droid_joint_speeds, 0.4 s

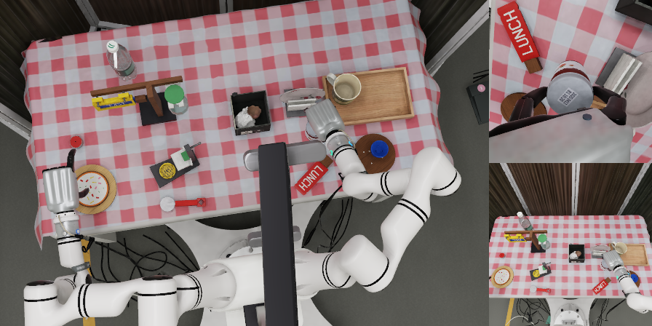R joints 48 -69 11 -116 -23 57 -61, 396 -222 126, -4 -3 -100, 94 33 -5, 57, tips 2 62 131, 4 138 138, -8 89 82, -26 88 79, -46 93 78. L joints -7 -68 -3 -88 82 87 5, 353 436 215, 53 -25 -81, 85 9 52, 103, tips -4 36 131, -5 155 139, 9 85 83, 27 86 78, 45 93 75. Camera 37 37 1814, 17 -2 -99, -14 -99 0

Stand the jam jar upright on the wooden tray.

[0.15, 0.42, 0.11, 0.18, 0.59, -0.19, 0.16, 0.89, 0.000, 0.000, 0.000, 0.000, 0.000, 0.000, 0.000, 0.000, 0.000, 0.000, 0.000, 0.000, 0.000, 0.000, 0.000, 0.00, 0.00, 0.00, 0.00, 0.00, 0.00, 0.00, 0.00, 0.000, 0.000, 0.000, 0.000, 0.000, 0.000, 0.000, 0.000, 0.000, 0.000, 0.000, 0.000, 0.000, 0.000, 0.000]
